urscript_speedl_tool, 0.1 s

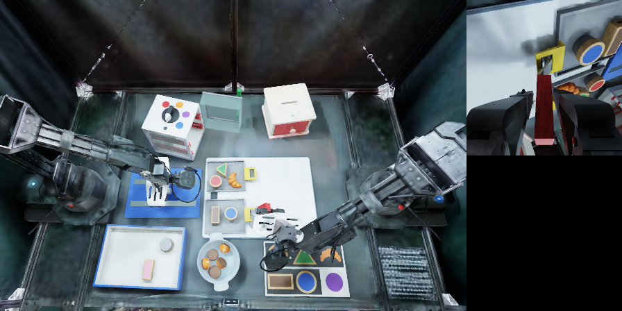R 76 803 192, -34 80 49, -92 -40 1, 15. L -238 852 272, -1 100 0, 0 0 100, 40. Camera 878, -1 91 42, 100 1 0

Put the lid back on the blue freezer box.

speedl(in_tool([0.001, -0.021, 0.006, -0.29, -0.02, 0.16]), a=5) # right
rq_move(255) # right
speedl(in_tool([0.011, -0.003, 0.013, -0.02, 0.09, -0.03]), a=5) # left
rq_move(88) # left
